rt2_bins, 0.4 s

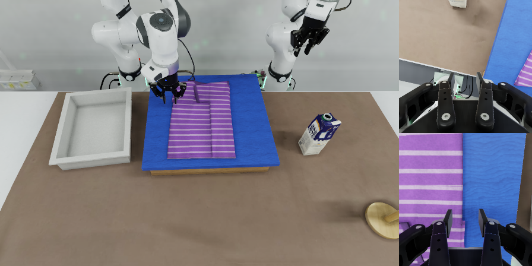R 363 -157 150, -1 -1 -100, -3 -100 1, 42. L 274 345 319, 0 -1 -100, 25 -97 1, 42. Camera 1051 -45 882, -58 1 -81, 0 100 1

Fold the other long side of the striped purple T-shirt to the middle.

0 128 128 116 128 128 128 132 128 128 128 128 128 128 134
